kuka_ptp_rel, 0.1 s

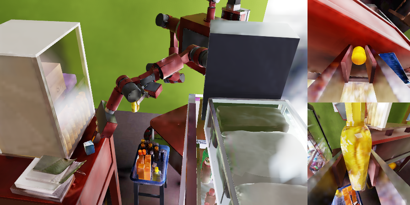R joints 112 -117 -106 -96 -5 48 -14, 525 50 789, 87 43 -23, 44 -90 0, 28. L joints -25 98 93 -39 -14 -48 15, 799 182 771, 46 -13 -88, 27 96 0, 19. Camera 1019 955 1481, -46 -69 -56, -83 56 0

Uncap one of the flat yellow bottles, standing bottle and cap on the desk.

R: GRIP(0.0)
L: PTP_REL {A1 0.09, A2 0.07, A3 0.03, A4 0.09, A5 0.02, A6 -0.02, A7 -0.08}
L: GRIP(34.3)
